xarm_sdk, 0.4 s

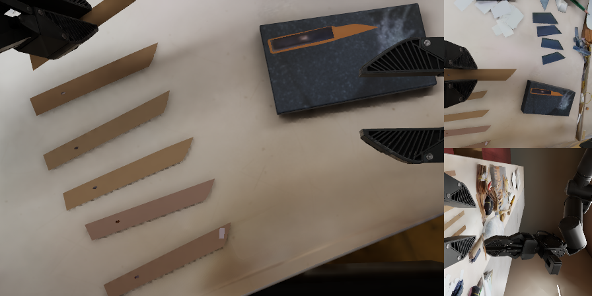R 353 -51 156, 0 100 0, 100 0 0, 39. L 419 177 109, -6 -47 -88, -92 -32 23, 16. Camera 302 21 708, 3 7 -100, -1 -100 -7
right.set_servo_cartesian([352.9, -50.8, 155.9, 175.1, -89.7, 94.9])
right.set_gripper_position(310)
left.set_servo_cartesian([419.4, 177.3, 109.5, 165.4, -24.7, -64.7])
left.set_gripper_position(124)

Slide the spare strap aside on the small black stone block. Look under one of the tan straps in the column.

right.set_servo_cartesian([352.9, -50.9, 155.9, 198.9, -89.8, 71.1])
right.set_gripper_position(312)
left.set_servo_cartesian([426.1, 198.9, 53.8, 173.9, -10.4, -67.6])
left.set_gripper_position(82)
